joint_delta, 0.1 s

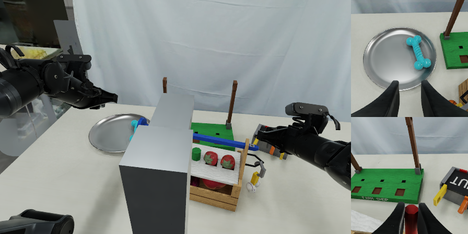R joints -18 65 -24 -45 -18 53, 317 -180 217, 85 35 -38, 28 -93 -23, 12. L joints -2 57 -49 0 40 0, 290 293 267, 74 4 -67, 5 -100 0, 22. Camera -176 -22 566, 81 17 -56, 20 -98 0

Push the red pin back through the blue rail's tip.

R448454545400300447488 L500500500500500500501
